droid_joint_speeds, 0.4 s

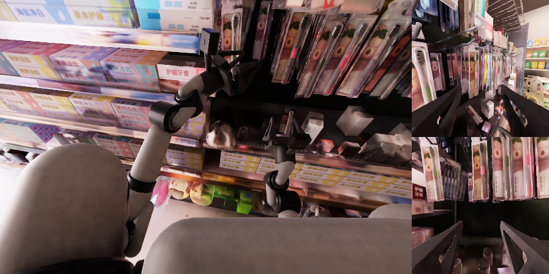R joints 42 3 -4 -136 -9 -23 0, 466 -185 220, 88 -8 47, -9 -100 0, 66. L joints 0 18 -14 -143 32 25 -29, 493 -47 400, 41 -86 31, -90 -44 -1, 70. Torso joints 586. Base. Camera 64 62 564, 69 0 -72, 0 -100 0

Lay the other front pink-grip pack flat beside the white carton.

[-0.37, -0.14, -0.09, 0.11, -0.10, -0.21, 0.02, 0.26, 0.00, 0.00, 0.00, 0.00, 0.00, 0.00, 0.00, 0.22, 0.000, 0.000, 0.000, 0.000]
